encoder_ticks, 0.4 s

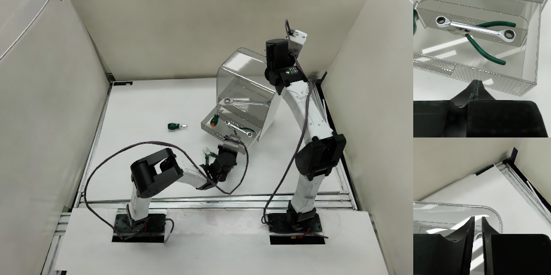R joints 15 108 117 -36 43 22, 512 -270 346, 81 -49 -33, -53 -85 -4, 9. L joints -64 112 49 45 -41 -13, 302 -74 85, 91 -35 -22, -36 -93 2, 0. Camera -184 13 956, 53 2 -85, 0 -100 -3
2219,3278,3375,1633,2536,2304,9,1315,3325,2608,2565,1576,1899,0

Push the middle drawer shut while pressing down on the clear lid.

2220,3285,3362,1625,2531,2303,9,1369,3442,2800,2507,1643,1933,0
